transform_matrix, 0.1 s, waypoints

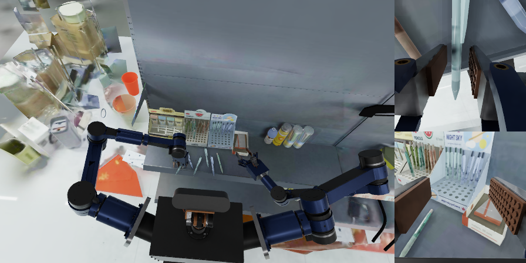R 416 -216 148, 83 49 -26, 50 -87 -1, 59. L 361 124 17, 0 2 -100, -37 -93 -2, 23. Camera -187 9 1272, 54 2 -84, 8 -100 2
right matrix: 0.230 0.501 0.834 0.416 0.120 -0.865 0.486 -0.216 0.966 -0.012 -0.260 0.148; gripper: 0.059
left matrix: 0.929 -0.370 0.003 0.361 -0.370 -0.929 0.022 0.124 -0.006 -0.021 -1.000 0.017; gripper: 0.023

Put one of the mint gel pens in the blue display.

right matrix: 0.228 0.507 0.831 0.417 0.132 -0.862 0.489 -0.217 0.965 -0.002 -0.263 0.147; gripper: 0.060
left matrix: 0.929 -0.369 0.005 0.361 -0.369 -0.929 0.016 0.122 -0.002 -0.017 -1.000 0.016; gripper: 0.014
